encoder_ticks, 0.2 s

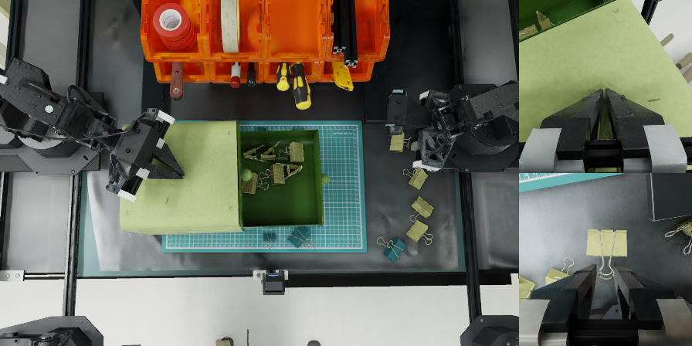R joints 18 -35 64 -5 51 30, -39 -300 80, 2 18 -98, 99 -17 -1, 15. L joints -24 -33 43 0 32 -1, -137 164 237, -31 -68 -67, -91 41 1, 0. Camera -275 24 1008, 18 0 -98, -1 -100 0
2248,1651,2776,1993,2626,2392,15,1771,1674,2539,2051,2414,2035,0

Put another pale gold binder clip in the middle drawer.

2274,1733,2599,1998,2670,2402,0,1769,1679,2547,2058,2421,2032,0
